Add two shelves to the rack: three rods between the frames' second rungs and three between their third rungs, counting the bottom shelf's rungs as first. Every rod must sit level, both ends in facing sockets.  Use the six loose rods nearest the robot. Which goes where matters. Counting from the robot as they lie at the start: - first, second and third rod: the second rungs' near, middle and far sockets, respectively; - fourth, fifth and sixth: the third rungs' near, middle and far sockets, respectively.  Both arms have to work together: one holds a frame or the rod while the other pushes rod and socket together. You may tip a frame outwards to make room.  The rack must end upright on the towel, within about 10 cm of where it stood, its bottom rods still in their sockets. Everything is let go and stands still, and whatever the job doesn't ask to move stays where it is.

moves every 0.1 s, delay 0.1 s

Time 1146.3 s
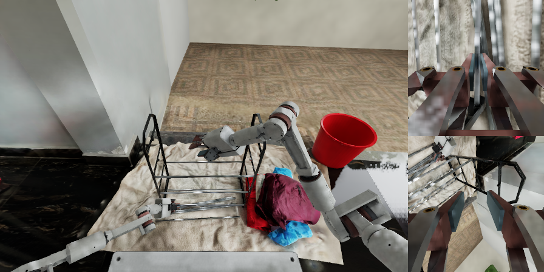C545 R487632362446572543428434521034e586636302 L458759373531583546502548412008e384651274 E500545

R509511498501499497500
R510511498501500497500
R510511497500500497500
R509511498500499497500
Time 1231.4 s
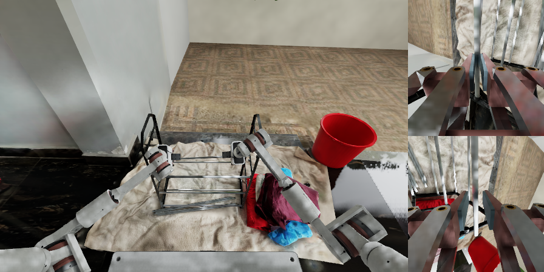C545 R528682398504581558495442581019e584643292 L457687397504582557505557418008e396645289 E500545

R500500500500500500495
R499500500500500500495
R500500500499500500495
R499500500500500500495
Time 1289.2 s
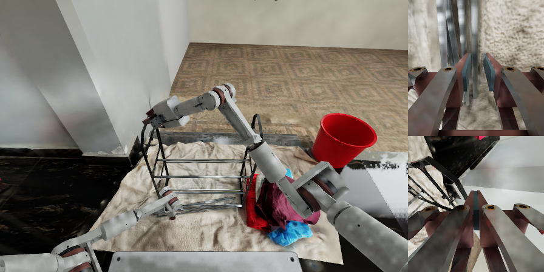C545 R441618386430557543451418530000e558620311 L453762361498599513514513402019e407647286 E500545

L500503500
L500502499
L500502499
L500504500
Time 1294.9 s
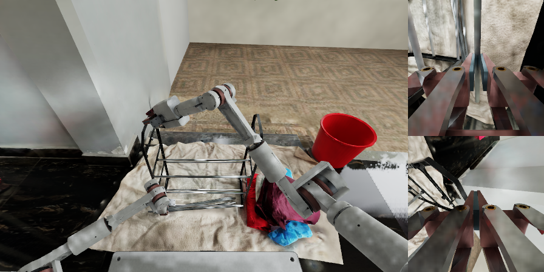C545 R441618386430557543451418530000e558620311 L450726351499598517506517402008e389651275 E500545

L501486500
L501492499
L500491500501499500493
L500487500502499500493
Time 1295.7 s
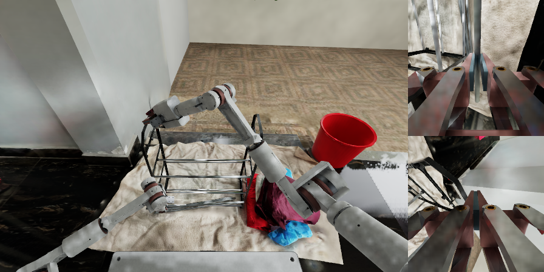C545 R441618386430557543451418530000e558620311 L449716352499597523507523403008e388652274 E500545

L500487499502499500493
L501488500
L501489500
L500487501502500500493
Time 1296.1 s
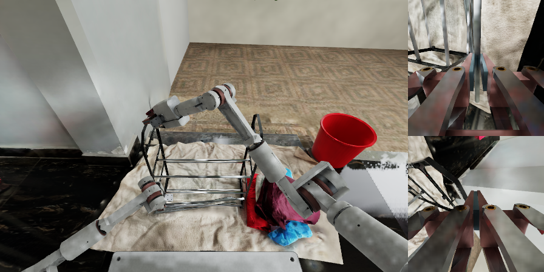C545 R441618386430557543451418530000e558620311 L449711351499597524508524403008e388652273 E500545

L500486501
L500486500502499500493
L500486501503499500493
L501486501
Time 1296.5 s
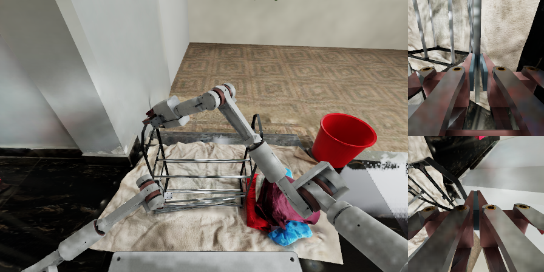C545 R441618386430557543451418530000e558620311 L450704352499596528509528404008e389652273 E500545

L500486501502500500493e505502496
L500488501e506503495
L501488500502499499493
L501486501
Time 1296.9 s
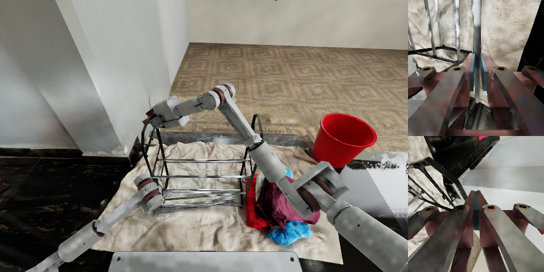C545 R441618386430557543451418530000e558620311 L449699352499595531509531405008e390653272 E500545

L500486500502500500493
L500486500
L500486501502500500493
L500485502503499500493e506502497
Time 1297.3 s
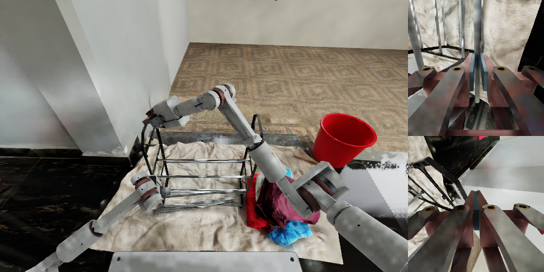C545 R441618386430557543451418530000e558620311 L449693352498594533509533406008e391653273 E500545

L500486501e508502496
L502489499501500499493
L501488501502500500493
L500487502503499500493
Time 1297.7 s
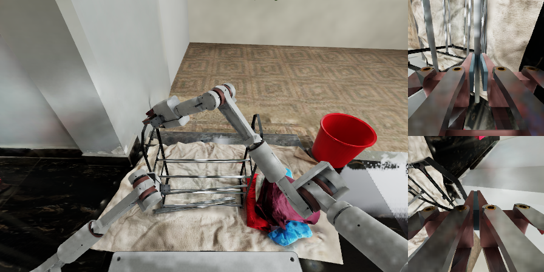C545 R441618386430557543451418530000e558620311 L449688352498593536511536407008e393653273 E500545

L501486503
L500486502502499500493
L500485503503499500493e510502498
L501485502e511502497
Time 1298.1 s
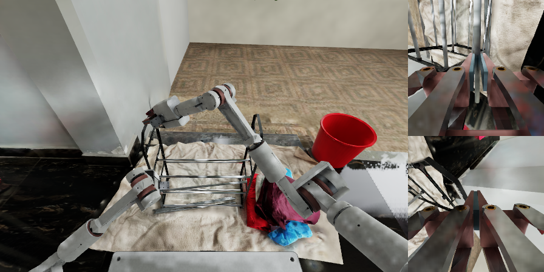C545 R441618386430557543451418530000e558620311 L449681353498592540512540409008e394653274 E500545

L501487502502499500493
L501489507503498500493
L501491510503497501493
L501491512503496501493
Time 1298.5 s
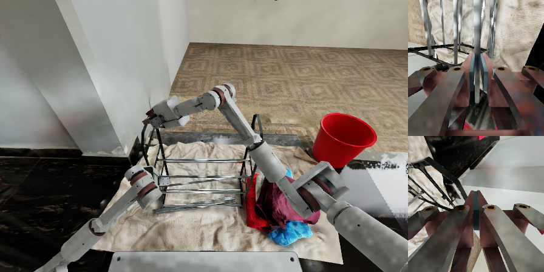C545 R441618386430557543451418530000e558620311 L449677356496590543514543411008e398653274 E500545

L502492512503497500493e513500501
L502491512503497500493e514500500
L501494507502497500493
L504496507502498501493
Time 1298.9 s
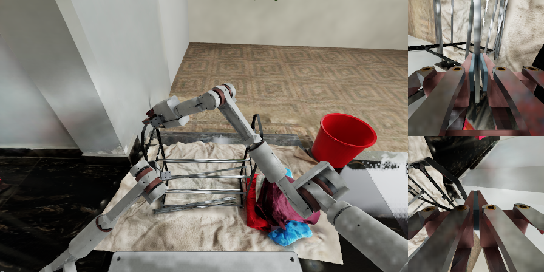C545 R441618386430557543451418530000e558620311 L450673360494589546517546413008e402652276 E500545

L508497510502498501493
L510497511502499500493
L509497511503499500493
L508497510502498501493
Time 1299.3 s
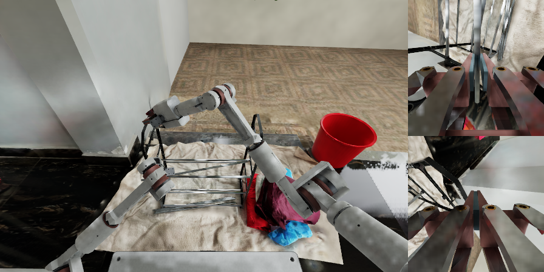C545 R441618386430557543451418530000e558620311 L453672364491587549519549415008e406651278 E500545

L510498508501499501493e512498503
L512498508
L513500507502500500493
L513500507
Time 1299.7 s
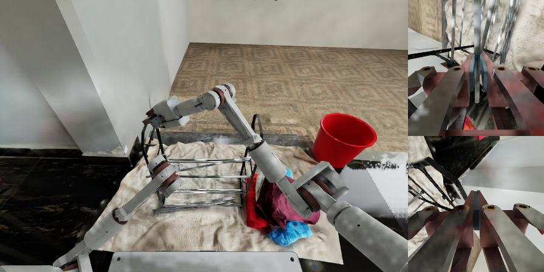C545 R441618386430557543451418530000e558620311 L458672368490586551520551417008e410650280 E500545

L513500506
L509499506501501500493
L507499508
L507500511501501500493
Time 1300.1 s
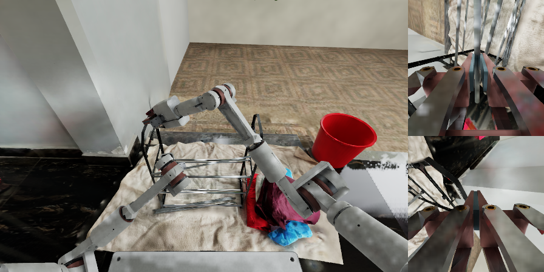C545 R441618386430557543451418530000e558620311 L462672370490585552518553417008e412649282 E500545

L507500513502502500493
L506500513
L506500513501502500493
L505499509e496496509
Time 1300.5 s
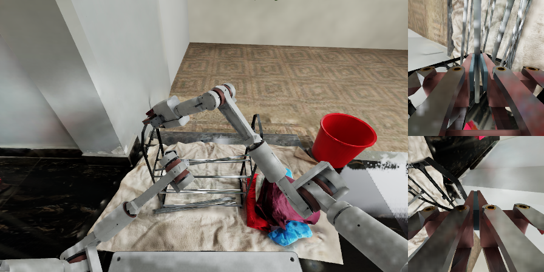C545 R441618386430557543451418530000e558620311 L465672376492584554517554418008e413647284 E500545

L502499510501501501493e494496509
L500499514502502501493
L500500514502503500493
L500500514
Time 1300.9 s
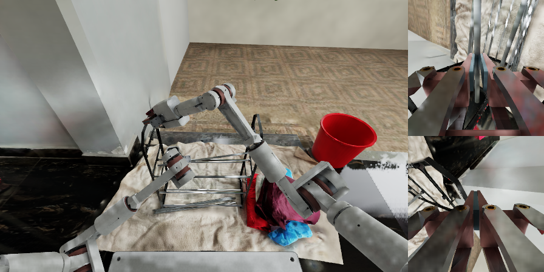C545 R441618386430557543451418530000e558620311 L466671381494583556514556418008e411646288 E500545

L500500514501502500493
L501499515502503500493
L500500511
L500500511501502500493
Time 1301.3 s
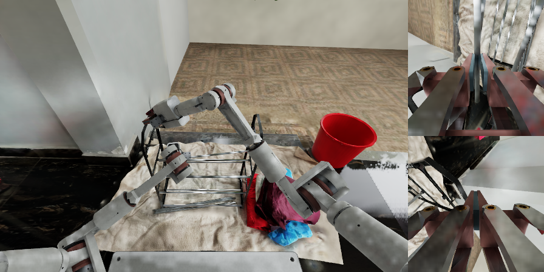C545 R441618386430557543451418530000e558620311 L467671386495582558511558419008e410644290 E500545

L501500513501503500493
L500500515501502501493
L500500515501502500493
L500500514502502500493
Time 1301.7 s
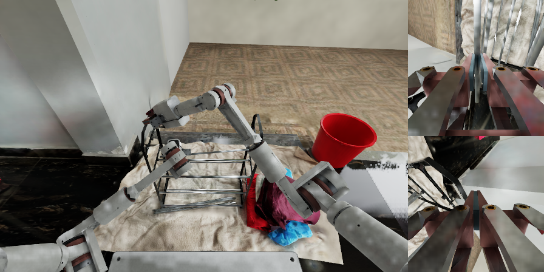C545 R441618386430557543451418530000e558620311 L467671392498581559508559420008e409643293 E500545

L500500514502502500493
L500501510e493495508
L499502510501502500493e492495508
L500503513
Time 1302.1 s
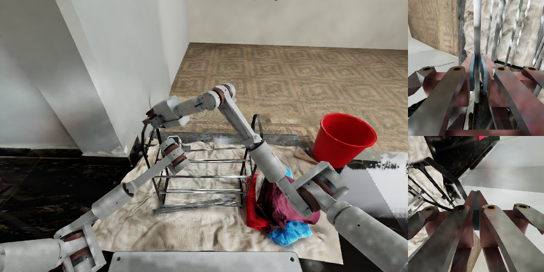C545 R441618386430557543451418530000e558620311 L467672397500580561506561421008e406641295 E500545

L500504514501502500493
L500504514502503499493
L499504513
L498504511501501500493
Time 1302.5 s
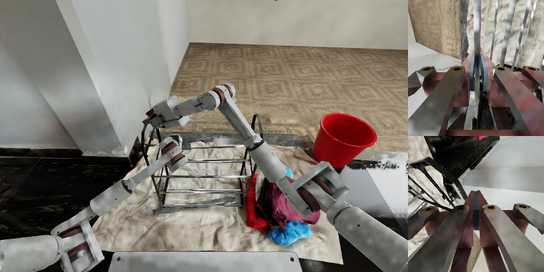C545 R441618386430557543451418530000e558620311 L467674403502578562504562422008e404640297 E500545

L500504512502502500493
L500505512502502499493
L499505513501502499493
L498505513501502500493
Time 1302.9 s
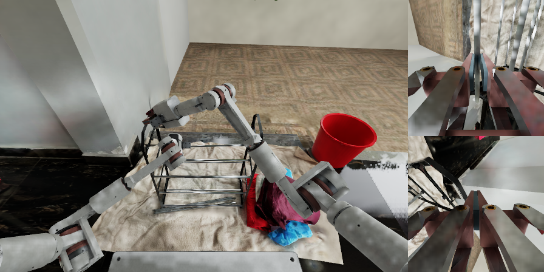C545 R441618386430557543451418530000e558620311 L468676408505577564502564423008e403639298 E500545

L498505512502502500493
L499505510
L499505508501501499493
L500505507
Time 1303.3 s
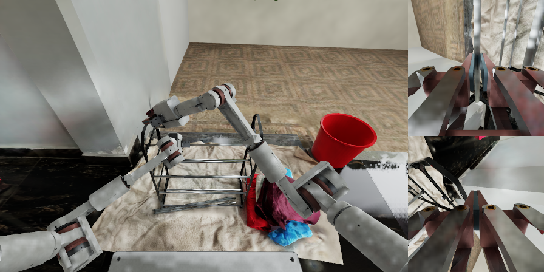C545 R441618386430557543451418530000e558620311 L468678412507575565501566424008e402639299 E500545

L498507506500501499493
L499506506
L499505506501500499493
L500504505
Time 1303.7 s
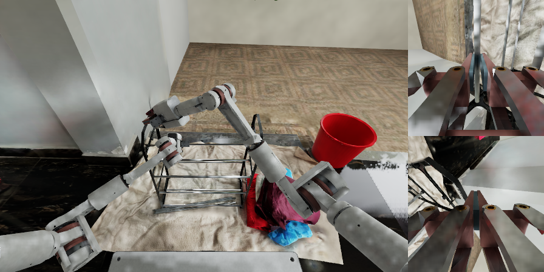C545 R441618386430557543451418530000e558620311 L468680415509575566500566425008e401638299 E500545

L499504504
L499503503500501500493
L500503502
L499503502501500499493
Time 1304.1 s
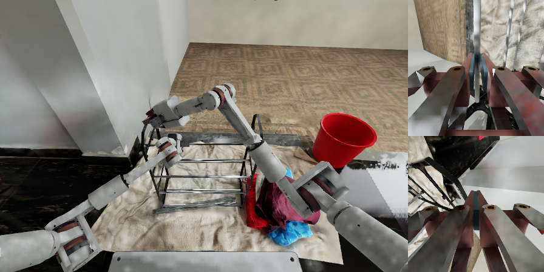C545 R441618386430557543451418530000e558620311 L467682416510575566500566425008e401638299 E500545

L500503502
L499504502
L499504502
L499504502500500499493
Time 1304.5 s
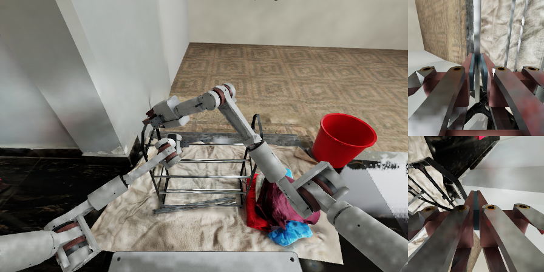C545 R441618386430557543451418530000e558620311 L467683417511574566500567426008e400639299 E500545

L500503502
L499503502
L499504501500501499493
L500504501
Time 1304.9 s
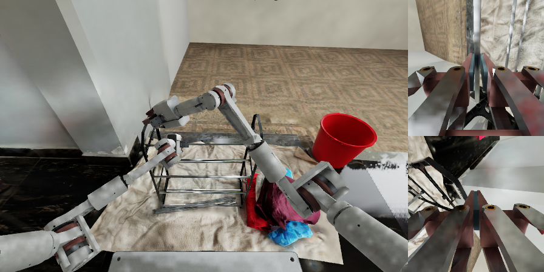C545 R441618386430557543451418530000e558620311 L467684418512574567501567426008e400639299 E500545

L499503502
L499503502
hold
hold
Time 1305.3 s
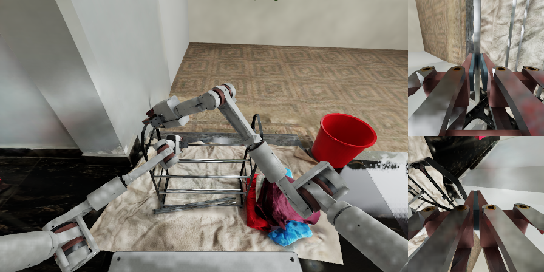C545 R441618386430557543451418530000e558620311 L466686418512574566501567426008e400639299 E500545

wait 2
R498504503
R495507506
R494509507
R494509506
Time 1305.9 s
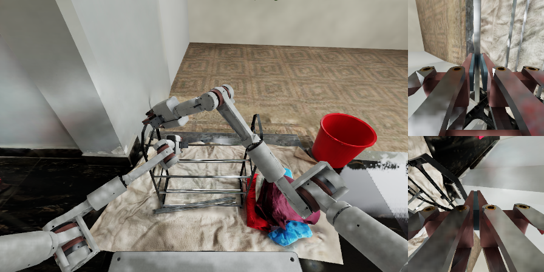C545 R439621388430557543452418530000e557620311 L466686418512574566501567426008e400639299 E500545

R495507505
R496506503
R496506503
R497506503
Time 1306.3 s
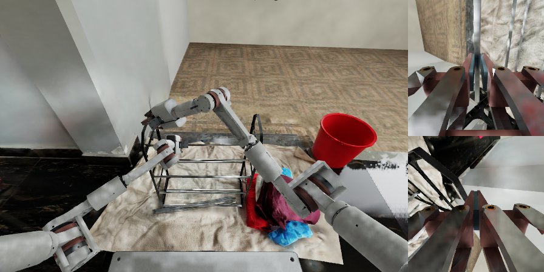C545 R437623390430557543452418530000e556620310 L466686418512574566501567426008e400639299 E500545

R498506502
R498506502
R498506502
R498505502
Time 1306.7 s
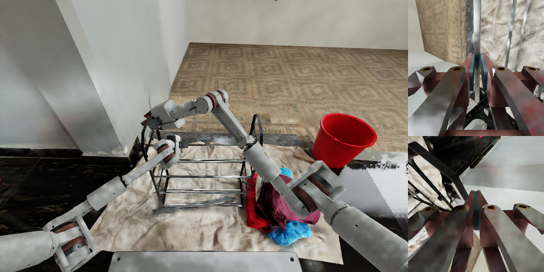C545 R436625391430557543452418530000e556620310 L466686418512574566501567426008e400639299 E500545

R498503501
R500503500
R500504499
R501505499
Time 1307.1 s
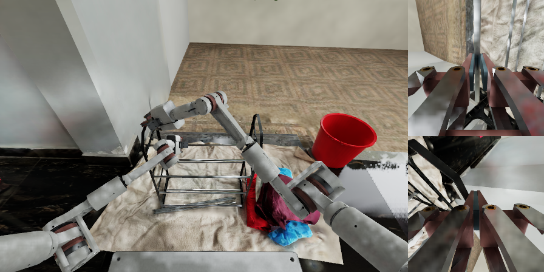C545 R436627391430557543452418530000e555620310 L466686418512574566501567426008e400639299 E500545

R501504499
R501504500
R501503500
R501504499
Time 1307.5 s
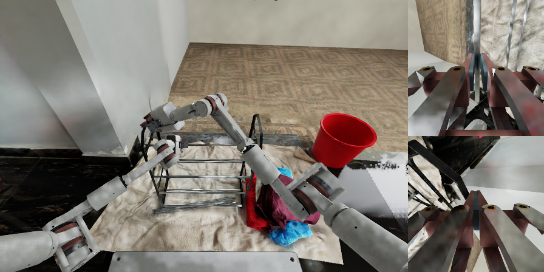C545 R436627391429556543452417530000e556621310 L466686418512574566501567426008e400639299 E500545

R501505499e506501502
R502505499e506501502
R503506499
R502506499
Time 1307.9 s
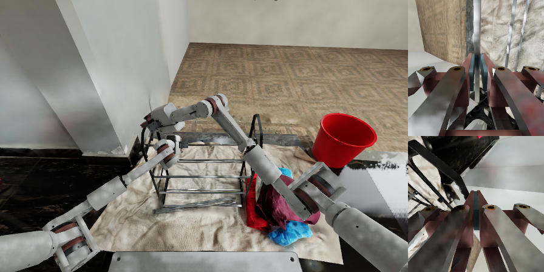C545 R436627391429555543453417529000e557621310 L466686418512574566501567426008e400639299 E500545

R501505499
R501505499
R501504499
R501504499
R501504499
R501504499
R501504500
R501504499
R501504499
R501504500
R501504500
R501504499
R501504499
R501504499 L499500500
R501504499 L497500500
R501504499 L496500500
R501504500 L496500500
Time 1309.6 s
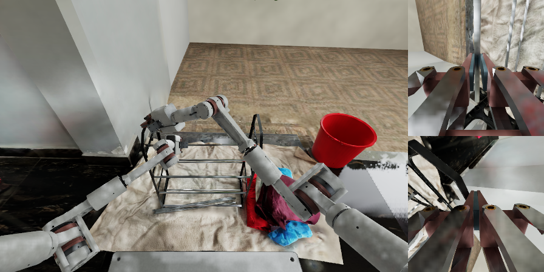C545 R436627391429555544453416529000e557621310 L466686418512574566501567425008e399639299 E500545

R501504500 L496500500
R501504499 L496500500
R501504499 L496500500
R501504499 L496500500
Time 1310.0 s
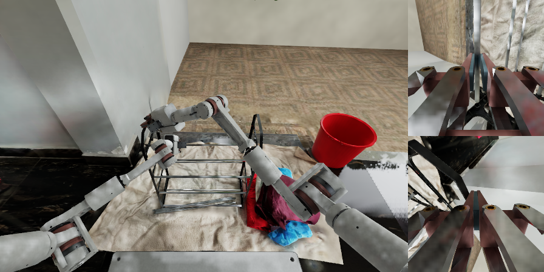C545 R436627391429555543453416529000e557621310 L464686418512574566501567426008e398639298 E500545

R501504500 L496501500
R501504499 L498500500
R501504499
R501504499
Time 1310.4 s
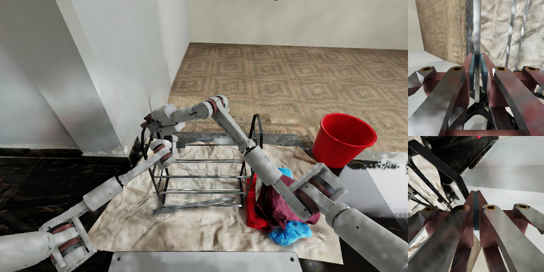C545 R436627391429555543453416529000e557621310 L463686418512574566501567426008e397639298 E500545

R501504499
R501504500
R501504500
R501504499
R501504499
R501504499
R501504499
R501504500
R501504500
R501504499
R501504499 L499500500
R501504499 L497500501
R501504499 L497500500
R501504499 L497500500
R501504500
R501504500
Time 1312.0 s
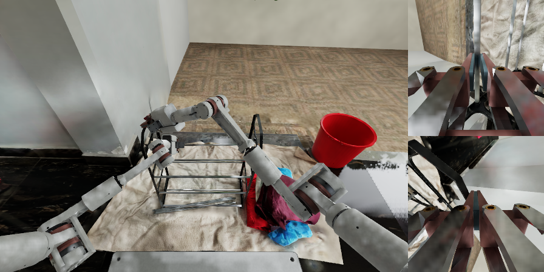C545 R436627391429555543453416529000e557621310 L462686418512574566501567426008e396639298 E500545

R501504499
R501504499
R501504499
R501504499
R501504500
R501504500
R501504499
R501504499
R501504499
R501504499
R501504500
R501504500 L499500500
R501504499 L498501500
R501504499 L497501500
R501504499 L498500499
R501504499
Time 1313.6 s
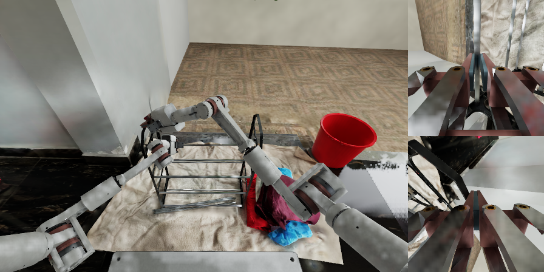C545 R436627391429555544453416529000e557621310 L461686418512574566501567426008e396639298 E500545

R501504499
R501504499
R501504500
R501504500
R502504499
R501504499
R501504500
R501504499
R501504499
R501504500
R501504500
R501504499
R501504499 L499500500
R501504499 L498500500
R501504499 L498500500
R501504499 L498500500
R501504500
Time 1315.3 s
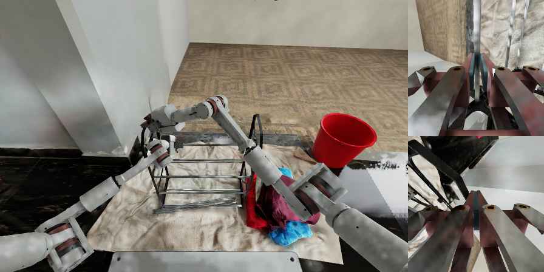C545 R436627391429555544453416529000e557621310 L461686418513574566501567426008e395639298 E500545

R501504499
R501504499
R501504499
R501504500
R501504500
R501504499
R501504499
R501504499
R501504500
R501504499
R501504499
R501504500
R501504499
R501504499 L499500500
R501504500 L500500500
R502504500 L500501501
R502504499
R501504499
R501504499
R501505499
R501504500
R501504500
R501504499
R501504499
R501504500
R501504500
R501504499
R501504499
R501504499
R501504499 L500500499
R501504499
R501504500 L500501499
R501504499
R501504499
R501504499
R501504500
R501504500
R501504499
R501504499
R501504499
R501504499
R501504500
R501504500
R501504499
R501504499
R501504500
R501504500
R501504499
R501504499 L499500501
R502504500
R501504499
R501504499
R501504500
R501504499
R501504499
R501504500
R501504500
R501504499
R501504499
R501504499
R501504499
R501504500
R502504500
R502504499
R501504499 L499500500
R501504499
R501504500 L499500500
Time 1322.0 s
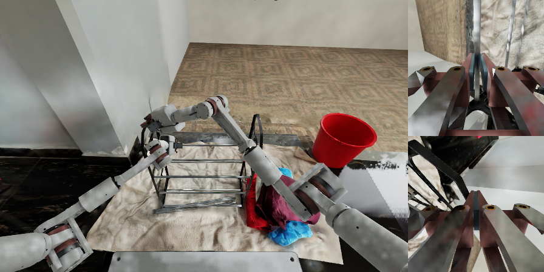C545 R436627391429555543453416529000e557621310 L460686418512574566500567426008e394639297 E500545

R501504500 L498500500
R501504499 L498501500
R501504499
R501504499
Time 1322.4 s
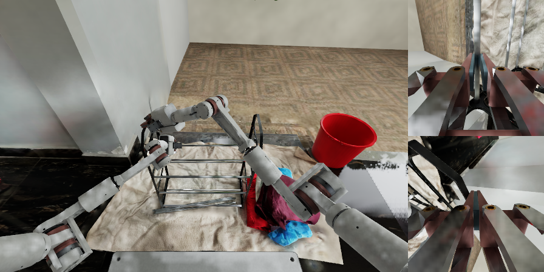C545 R436627391429555544453416529000e557621310 L459687418512574566500567426008e394639297 E500545

R501504499
R501504500
R501504500
R501504499
R501504499
R501504499
R501504499
R501504500
R501504500
R501504499
R501504499
R501504499 L499500500
R501504500
R501504499 L499500500
R501504499 L498500500
R501504499
R501504500 L498500500
R501504500
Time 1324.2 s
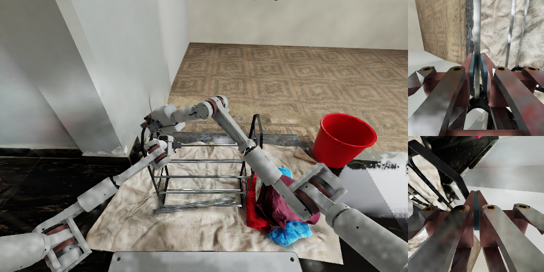C545 R436627391429555543453416529000e557621310 L458686418512574566500567426008e394639297 E500545

R501504499
R501504499
R501504499
R501504499
R501504500
R501504500
R501504499
R501504499
R501504500
R501504499
R501504499
R501504500
R500500501
R498496501
R498492501
R499489501
R499490501
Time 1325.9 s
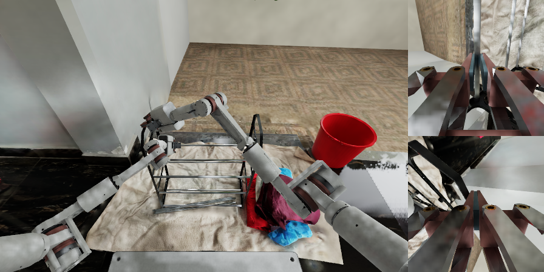C545 R436627391430557543451418530000e556620311 L458686418512574566500567426008e393639297 E500545

R502490500
R505489498
R507488498
R507487498
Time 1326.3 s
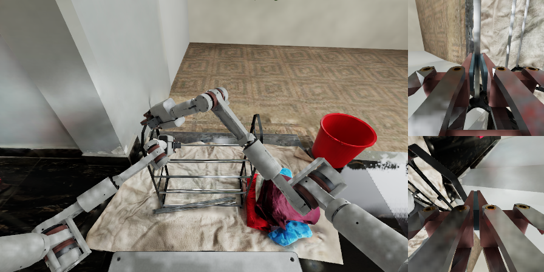C545 R437623391430557543451418530000e557618312 L458686418512574566500567426008e393639297 E500545

R505491498
R508496499500501500515
R513499499500502499515
R514499499500502499514
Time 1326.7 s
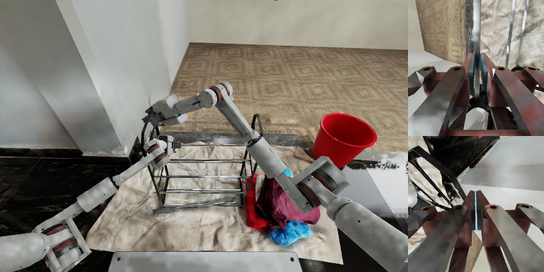C545 R441619390431558544451418531013e559618313 L458686418512574566500567426008e393639297 E500545

R514499498500503500500
R514499498499503500500
R514499498499503500500
R514498499
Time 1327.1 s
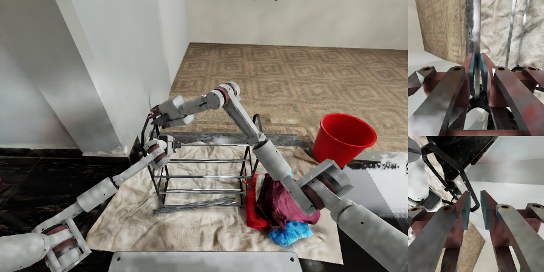C545 R447619389433558546452419534015e562621312 L458686418512574566500567426008e393639297 E500545

R514500499500503499500
R515501499499504499500
R514501498499504499500
R515501499500504499500
